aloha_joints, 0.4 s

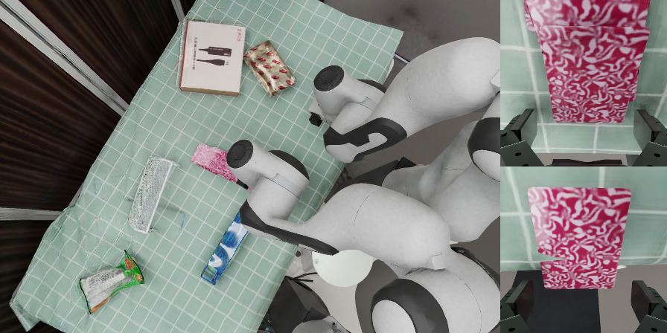R joints 9 2 -17 -167 -6 142 -49, 207 -291 19, -45 -1 -89, 2 -100 0, 74. L joints 83 -37 -124 -133 -56 115 -47, 277 -51 17, -46 -2 -89, 5 -100 0, 74. Camera 328 61 1126, 8 -11 -99, -84 -55 0
[1.450, -0.651, -2.168, -2.314, -0.972, 2.008, -0.815, 0.87, 0.153, 0.038, -0.295, -2.919, -0.103, 2.487, -0.847, 0.87]

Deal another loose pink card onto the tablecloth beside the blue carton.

[1.441, -0.650, -2.162, -2.315, -0.972, 2.008, -0.814, 0.88, 0.153, 0.038, -0.295, -2.919, -0.099, 2.487, -0.849, 0.87]
